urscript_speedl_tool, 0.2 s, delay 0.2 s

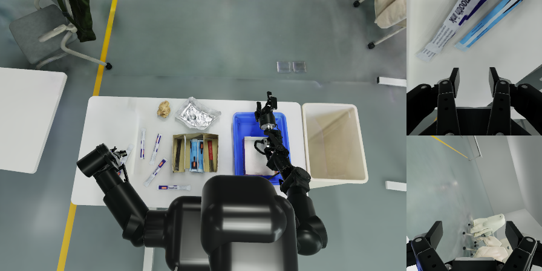R 295 1142 551, -2 14 99, 35 -92 14, 87. L -445 1267 293, -28 88 38, -91 -13 -39, 43. Camera 1351, 0 95 30, 100 0 0

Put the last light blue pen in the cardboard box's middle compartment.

speedl(in_tool([0.000, 0.000, 0.000, 0.00, 0.00, 0.00]), a=5) # right
rq_move(0) # right
speedl(in_tool([0.105, 0.069, -0.031, 0.50, 0.34, 1.01]), a=5) # left
rq_move(131) # left
